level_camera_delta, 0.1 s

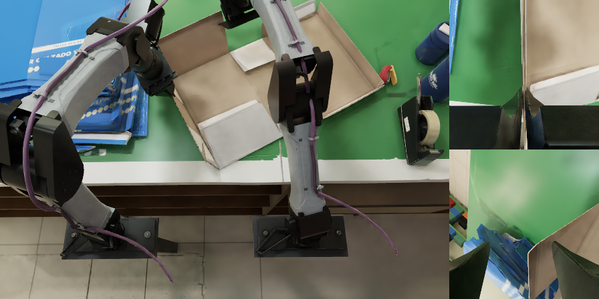R -16 662 615, -25 82 51, 37 57 -73, 70. L -134 686 382, 13 96 25, 87 -23 43, 2. Camera 796, 0 95 32, 100 0 0

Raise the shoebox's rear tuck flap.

R501500499500500500499 L504502493497502498498
